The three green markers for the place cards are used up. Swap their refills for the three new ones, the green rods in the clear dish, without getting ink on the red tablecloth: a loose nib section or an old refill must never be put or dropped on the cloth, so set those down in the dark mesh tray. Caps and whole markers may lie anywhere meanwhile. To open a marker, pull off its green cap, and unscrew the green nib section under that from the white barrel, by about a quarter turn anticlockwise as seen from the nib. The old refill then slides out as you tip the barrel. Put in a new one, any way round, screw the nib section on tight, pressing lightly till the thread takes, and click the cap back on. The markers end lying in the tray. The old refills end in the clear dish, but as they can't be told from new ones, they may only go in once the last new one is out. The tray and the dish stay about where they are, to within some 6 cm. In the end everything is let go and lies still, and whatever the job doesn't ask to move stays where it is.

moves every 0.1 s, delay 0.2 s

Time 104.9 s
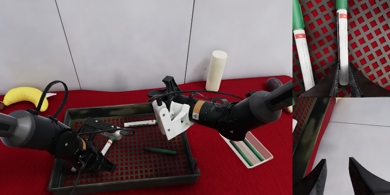C543 R504610367427531561471405514032 L466646337515594532591500458012

L500501499500500500489
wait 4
L500488500
L500475500
L507465504499502499490
L516457510499504497490
L519462512499505496490
L524463513499507494490
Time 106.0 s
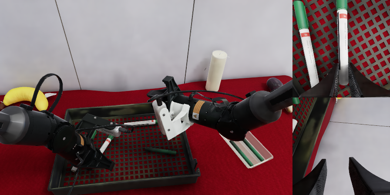C543 R504610367427531561471405514032 L466640337515594530590499457012

L528464514498509492490
L529463515498509491490
L528464514498510489490
L524469512497509490490
L521475510497509491490
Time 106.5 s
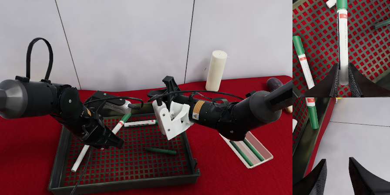C543 R504610367427531561471405514032 L475628343525593526585491449012

L518480507497507492490
L513485505498505494490
L512486504499505494490
L511486504499504495490
L510486504500504495490
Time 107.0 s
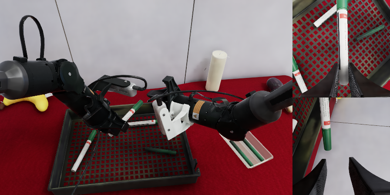C543 R504610367427531561471405514032 L482621346536591520579481442012

L510487504500504495490
L510487504500504495490
L510487504499504495490
L509487504500504495490
L507489502500503496490
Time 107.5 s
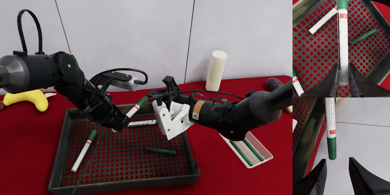C543 R504610367427531561471405514032 L485618348542589517575477439012

L505491501500502497490
L504492501
L504493501
L504493501
L504493501
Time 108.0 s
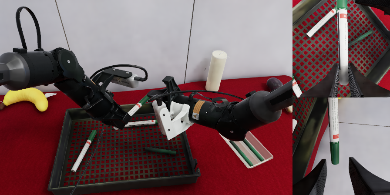C543 R504610367427531561471405514032 L486618348543589516574475437012

L503494501
L502496500
L501497500
hold
hold
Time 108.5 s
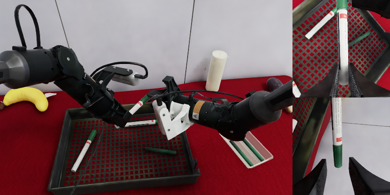C543 R504610367427531561471405514032 L487616348545588516573474437012

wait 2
R496501503
R493502505
R492503506499501500500
R493503505
R492504504
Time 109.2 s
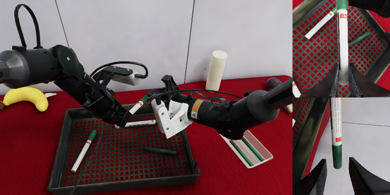C543 R504610368427530561471405513032 L487616348545588515573474437012

R492504504
R492505504
R493505503
R495504501
R497503500
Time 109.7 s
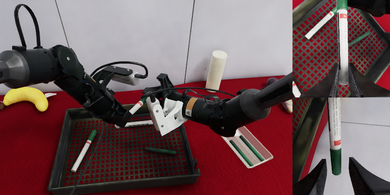C543 R501611371427530562471405513032 L487616348545588515573474437012

R498503499
R499502499
R499502499498500500469
R499502499498500500469
R499502499499500500483
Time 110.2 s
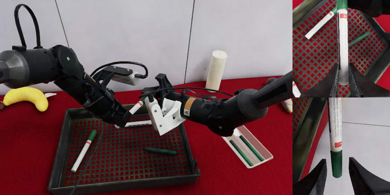C543 R500611371428531562471405514017 L487616348545588515573474437012

R499501499499500500488
R499501499500500500488
R499501499500500500488
hold
hold
hold
